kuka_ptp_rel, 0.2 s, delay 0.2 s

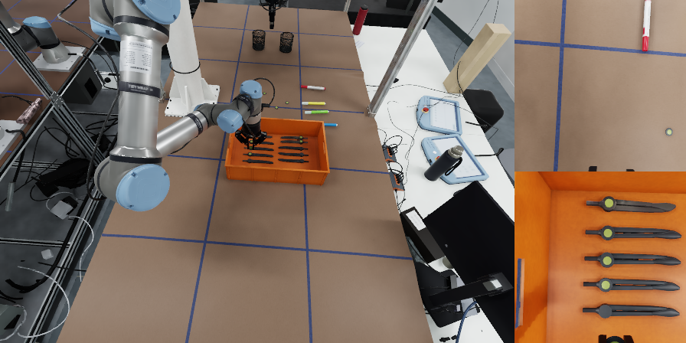R joints 38 -94 122 -79 116 -30, 348 -403 120, 0 1 -100, 100 1 0, 20. L joints -51 -103 -131 -80 -125 -58, 407 320 279, 6 -15 -99, -1 -99 15, 30. Camera 394 -1140 1009, -1 56 -83, 100 6 3

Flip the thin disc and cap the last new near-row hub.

R: PTP_REL {A1 -0.07, A2 0.04, A3 -0.13, A4 0.14, A5 -0.04, A6 0.08}
R: GRIP(0.5)
L: PTP_REL {A1 -0.05, A2 0.14, A3 -0.05, A4 -0.06, A5 -0.06, A6 -0.03}
